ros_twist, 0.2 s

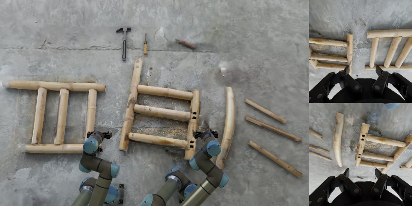R 381 -330 439, 51 0 -86, -2 100 -1, 88. L 378 323 408, 45 -1 -90, 4 100 1, 88. Camera 2 3 2158, 31 -1 -95, 0 -100 1

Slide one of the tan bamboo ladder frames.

right_twist: {linear: {x: 0.000, y: 0.000, z: 0.000}, angular: {x: 0.00, y: 0.00, z: 0.00}}
right_gripper: {position: 0.088}
left_twist: {linear: {x: 0.014, y: -0.021, z: -0.008}, angular: {x: -0.01, y: 0.03, z: 0.07}}
left_gripper: {position: 0.088}
